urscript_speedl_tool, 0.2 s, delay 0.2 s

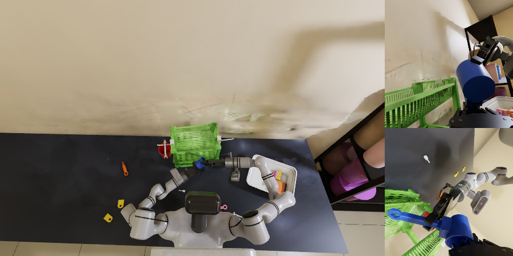R 50 1098 471, -96 26 12, -27 -70 -66, 6. L 63 1182 502, 84 -13 53, 55 16 -82, 16. Camera 1422, -1 84 54, 100 1 0

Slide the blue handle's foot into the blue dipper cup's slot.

speedl(in_tool([-0.001, 0.002, 0.000, 0.00, 0.00, 0.00]), a=5) # right
rq_move(255) # right
speedl(in_tool([-0.009, -0.007, -0.007, 0.00, 0.00, 0.00]), a=5) # left
rq_move(255) # left
